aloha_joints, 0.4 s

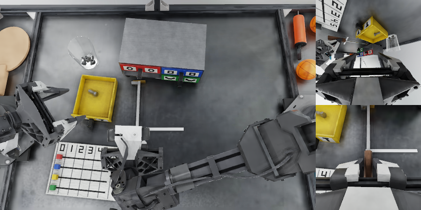R joints 18 52 -35 -37 89 114, -35 66 34, 63 -2 -78, 0 -100 2, 17. L joints -26 -38 66 58 51 85, 40 221 131, 45 -61 -66, 81 58 1, 80. Camera -127 -1 688, 29 1 -96, 0 -100 -1
[-0.456, -0.667, 1.156, 1.010, 0.897, 1.489, 0.98, 0.311, 0.904, -0.613, -0.648, 1.550, 1.988, 0.21]

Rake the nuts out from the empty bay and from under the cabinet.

[-0.456, -0.667, 1.156, 1.010, 0.897, 1.489, 0.99, 0.401, 0.899, -0.606, -0.638, 1.565, 2.013, 0.00]
